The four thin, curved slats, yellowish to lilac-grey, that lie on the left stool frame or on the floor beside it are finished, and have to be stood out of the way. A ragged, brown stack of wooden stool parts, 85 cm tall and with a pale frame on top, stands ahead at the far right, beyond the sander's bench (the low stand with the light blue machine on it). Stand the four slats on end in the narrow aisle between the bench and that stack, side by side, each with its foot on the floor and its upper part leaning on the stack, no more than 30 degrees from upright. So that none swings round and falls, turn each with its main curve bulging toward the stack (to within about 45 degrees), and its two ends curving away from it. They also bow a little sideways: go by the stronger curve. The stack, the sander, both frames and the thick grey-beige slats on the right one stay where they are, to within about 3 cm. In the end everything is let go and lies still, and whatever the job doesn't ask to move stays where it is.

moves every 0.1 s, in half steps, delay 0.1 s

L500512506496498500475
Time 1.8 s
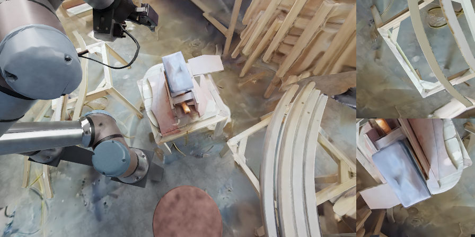C567 R464589360511587548402501522088 L326589391509588547403498523087

L499524514494496500475
L496562534484492503475
L495594552476488503490
L492640574464482506488
L489676593456478506500
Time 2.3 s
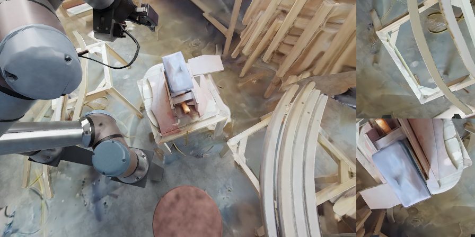C567 R464589360511587548402501522088 L326595395507590542402499520062

L487702607450474506500
L486720613446472507500
L484728617446472505500
L482732619446472505500
L482734617448472503500
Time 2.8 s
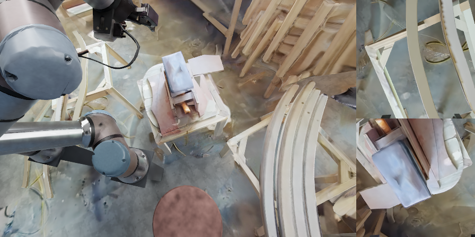C567 R464589360511587548402501522088 L324624410500598518400499508063

L480736617448472503500
L480736615450472502500
L480738615452472500500
L482738613454472500500
L482738613456472500500
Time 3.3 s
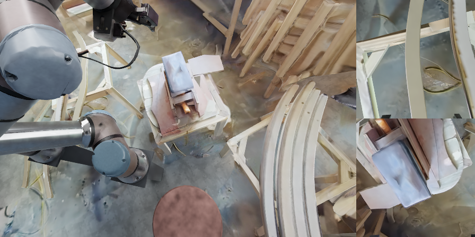C567 R464589360511587548402501522088 L321659428498600491400497493063

L483720601462474500500
L484702591466478500500
L487660571474482499500
L491624553480486501500
L494580534486492501500
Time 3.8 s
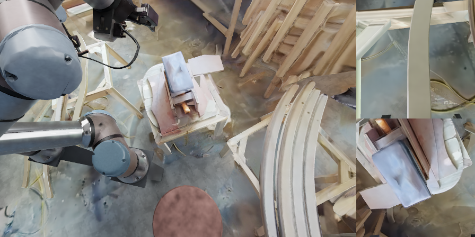C567 R464589360511587548402501522088 L319690443500596472402495482063

L495548520492494500500
L496526510
L498514506
L500506502
L500504502
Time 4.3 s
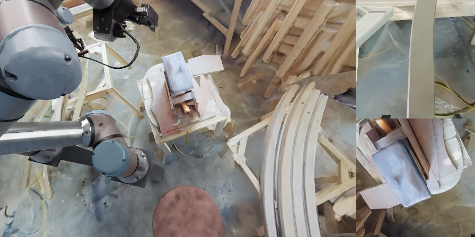C567 R464589360511587548402501522088 L318698446501595468402494479063

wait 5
L500512494
L499526488
L499560474
L498590464500502500500
L500596462
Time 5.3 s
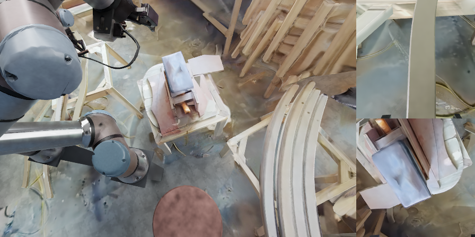C567 R464589360511587548402501522088 L318701445501595468402494479063

L500596464
L501580470
L501564476
L501544484500502500492
L502526490500500500492
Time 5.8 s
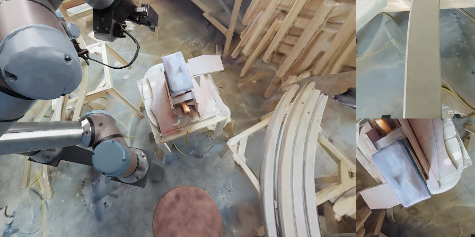C567 R464589360511587548402501522088 L318714440501595468402494479063

L502514494500500500460
L502506496500500500460
L502504498500500500460
L500502498500500500460
L500490498500500500460
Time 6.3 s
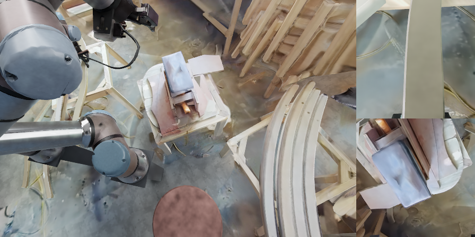C567 R464589360511587548402501522088 L318716439501595468402494479042

L500478498500500500460
R494508506500494498463 L500446498500500500460
R489514511502488496463 L500412498500500500460
R471534527504470490463 L535388488492492504490
R456554542503454484490 L571376476487484511490
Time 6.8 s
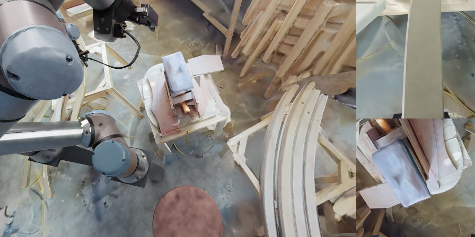C567 R463590361511587548402501520080 L318712439501595467402494479041

R435578561507434478478 L616382462477470519490
R420598576509418472493 L648390453471460527490
R406614587510406467500 L672400446466450534490
R398624593512398463500 L683406443464446538490
R392630593512394461500 L691412439460442540490
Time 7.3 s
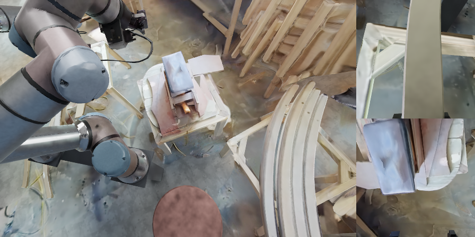C567 R454602370504584554402513485050 L335696433498590456408481465041

R390632593514392461500 L695418436458440542490
R386634592514392461500 L697420434454440542490
R386636592516392461500 L699420434452440540490
R384636590518392461500 L699416432450440539490
R384636588518392459500 L699414430448440539490
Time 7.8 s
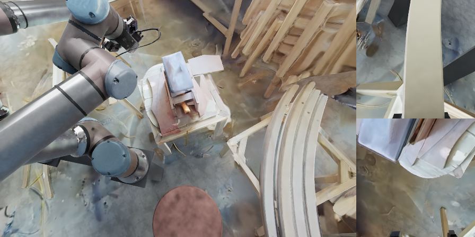C567 R438622385489581557429534438050 L365683424497577436429453447041

R392626577518402463500 L697408428446440537490
R401616569518410465500 L695404428444442535490
R421592554515430473500 L677408435447448529490
R438572541511446479500 L657414442451454524490
R459546526507466488500 L622430456461464518490
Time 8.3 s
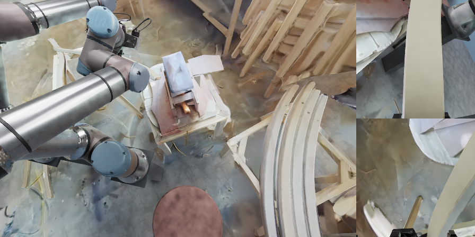C567 R423639396476579556474550417050 L394670413508556418456427447041

R475528515504480494500 L592446465471474513490
R486514507502490496500 L559464479480482509490
R494508502 L535478488488490505490
R496504500 L518486493494494502490
L510492498
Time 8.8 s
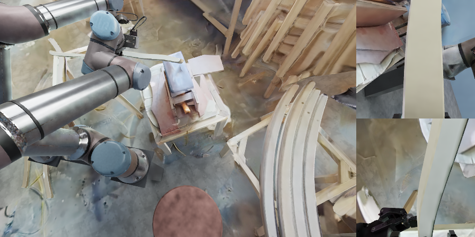C567 R419644399473579555485553416050 L407663408516544412469417453041

L504494498
L502496500
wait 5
R498512508
R495524514
R486554535
